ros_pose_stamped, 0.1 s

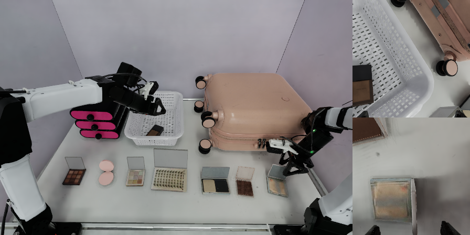R 227 -412 75, -10 36 -93, 94 -27 -20, 56. L 390 87 222, 40 -58 -71, -53 -78 34, 75. Camera -166 0 682, 75 1 -67, 1 -100 0
right_pose: {position: {x: 0.2270, y: -0.4123, z: 0.0752}, orientation: {x: -0.793, y: -0.578, z: -0.070, w: 0.179}}
right_gripper: {position: 0.0562}
left_pose: {position: {x: 0.3903, y: 0.0870, z: 0.2216}, orientation: {x: 0.899, y: -0.216, z: 0.282, w: 0.255}}
left_gripper: {position: 0.0749}

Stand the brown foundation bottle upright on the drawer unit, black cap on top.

right_pose: {position: {x: 0.2241, y: -0.4084, z: 0.1171}, orientation: {x: -0.788, y: -0.580, z: -0.076, w: 0.189}}
right_gripper: {position: 0.0555}
left_pose: {position: {x: 0.4107, y: 0.1082, z: 0.1798}, orientation: {x: 0.944, y: -0.212, z: 0.203, w: 0.150}}
left_gripper: {position: 0.0739}
